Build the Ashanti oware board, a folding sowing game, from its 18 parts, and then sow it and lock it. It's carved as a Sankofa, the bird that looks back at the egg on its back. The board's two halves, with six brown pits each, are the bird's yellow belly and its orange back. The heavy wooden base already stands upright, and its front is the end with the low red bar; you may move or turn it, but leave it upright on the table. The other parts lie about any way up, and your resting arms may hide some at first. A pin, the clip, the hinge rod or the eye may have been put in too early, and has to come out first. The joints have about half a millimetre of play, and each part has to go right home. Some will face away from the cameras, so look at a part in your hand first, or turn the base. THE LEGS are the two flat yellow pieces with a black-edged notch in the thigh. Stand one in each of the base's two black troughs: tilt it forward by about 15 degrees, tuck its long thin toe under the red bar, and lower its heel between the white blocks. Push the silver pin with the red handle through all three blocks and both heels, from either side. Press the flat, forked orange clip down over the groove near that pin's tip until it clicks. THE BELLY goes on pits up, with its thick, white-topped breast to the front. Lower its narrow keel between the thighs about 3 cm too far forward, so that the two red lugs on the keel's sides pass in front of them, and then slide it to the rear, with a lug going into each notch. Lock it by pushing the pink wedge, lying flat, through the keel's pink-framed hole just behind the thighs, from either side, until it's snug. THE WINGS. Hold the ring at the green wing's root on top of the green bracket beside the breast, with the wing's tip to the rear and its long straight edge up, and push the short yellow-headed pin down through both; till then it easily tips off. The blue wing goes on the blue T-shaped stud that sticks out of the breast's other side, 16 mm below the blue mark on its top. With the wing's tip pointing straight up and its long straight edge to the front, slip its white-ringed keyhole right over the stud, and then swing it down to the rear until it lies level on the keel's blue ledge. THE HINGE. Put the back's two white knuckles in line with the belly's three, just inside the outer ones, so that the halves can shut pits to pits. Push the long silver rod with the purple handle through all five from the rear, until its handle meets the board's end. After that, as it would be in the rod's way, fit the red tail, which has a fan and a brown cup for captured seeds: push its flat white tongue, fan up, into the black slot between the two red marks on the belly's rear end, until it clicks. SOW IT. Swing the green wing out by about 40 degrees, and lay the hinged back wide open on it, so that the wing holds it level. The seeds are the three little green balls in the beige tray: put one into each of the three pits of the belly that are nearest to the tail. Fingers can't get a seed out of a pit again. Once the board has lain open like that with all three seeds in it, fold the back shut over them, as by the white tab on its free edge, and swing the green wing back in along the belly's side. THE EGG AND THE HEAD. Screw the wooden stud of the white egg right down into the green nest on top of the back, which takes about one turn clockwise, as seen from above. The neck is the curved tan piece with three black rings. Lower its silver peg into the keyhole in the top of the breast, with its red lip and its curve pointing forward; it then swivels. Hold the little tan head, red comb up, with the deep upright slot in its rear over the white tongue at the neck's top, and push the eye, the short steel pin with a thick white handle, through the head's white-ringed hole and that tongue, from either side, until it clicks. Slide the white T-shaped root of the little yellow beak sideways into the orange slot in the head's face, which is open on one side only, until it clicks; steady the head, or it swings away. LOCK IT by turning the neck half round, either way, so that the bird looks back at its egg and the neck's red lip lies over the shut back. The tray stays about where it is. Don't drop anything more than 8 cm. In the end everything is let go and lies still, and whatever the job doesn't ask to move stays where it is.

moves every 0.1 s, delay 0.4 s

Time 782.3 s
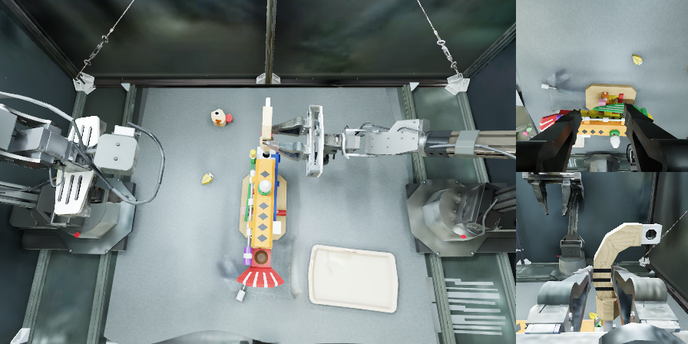C571 R504647321400500506506500600020 L441634290531595499501501600039

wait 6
R501503502
R501506501500501501490
R501508501
R500506501
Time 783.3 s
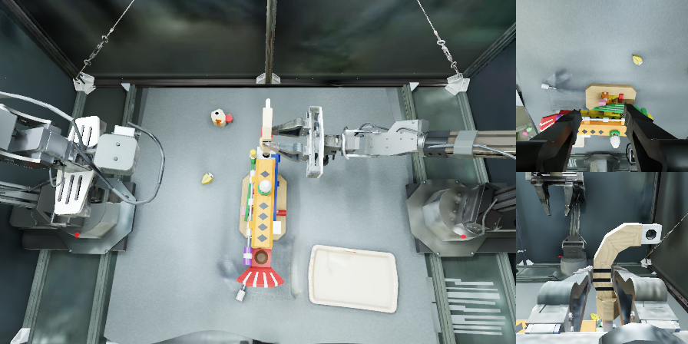C571 R504647320400499505505500600020 L441634290531595499501501600039

R500506500
R500506500
R500507500
R500507500
